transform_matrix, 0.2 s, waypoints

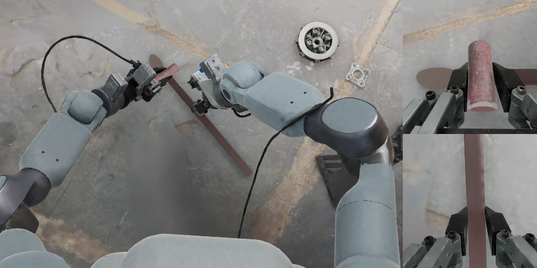R 468 45 15, 1 36 -93, 66 -70 -27, 20. L 556 132 35, 55 -58 -60, -73 -68 -1, 26. Camera 104 8 1442, 20 1 -98, 6 -100 0
right matrix: 0.753 0.658 0.011 0.468 0.609 -0.704 0.364 0.045 0.248 -0.268 -0.931 0.015; gripper: 0.020
left matrix: 0.408 -0.730 0.549 0.556 -0.443 -0.684 -0.579 0.132 0.798 -0.007 -0.603 0.035; gripper: 0.026

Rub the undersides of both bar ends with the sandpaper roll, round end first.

right matrix: 0.753 0.658 0.013 0.468 0.611 -0.707 0.358 0.043 0.244 -0.261 -0.934 0.014; gripper: 0.000
left matrix: 0.418 -0.736 0.533 0.540 -0.450 -0.677 -0.582 0.125 0.789 0.004 -0.614 0.027; gripper: 0.000
